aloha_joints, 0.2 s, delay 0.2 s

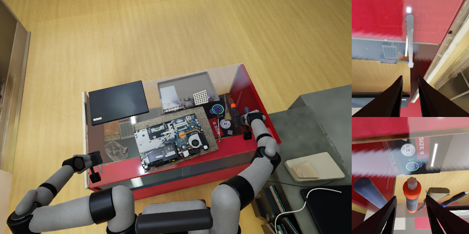R joints -49 44 -58 -50 -113 -33 11, 533 -394 39, 44 3 -90, -9 100 -1, 45. L joints -40 91 -66 -110 -78 -22 -22, 341 412 67, 36 11 -93, -28 96 1, 23. Camera -15 -18 1162, 47 -1 -88, -5 -100 -2
[-0.700, 1.580, -1.143, -1.922, -1.355, -0.388, -0.389, 0.26, -0.863, 0.765, -1.007, -0.868, -1.966, -0.584, 0.193, 0.50]

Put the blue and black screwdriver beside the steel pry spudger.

[-0.700, 1.580, -1.143, -1.922, -1.355, -0.388, -0.389, 0.26, -0.837, 0.758, -0.994, -0.858, -1.984, -0.565, 0.198, 0.51]
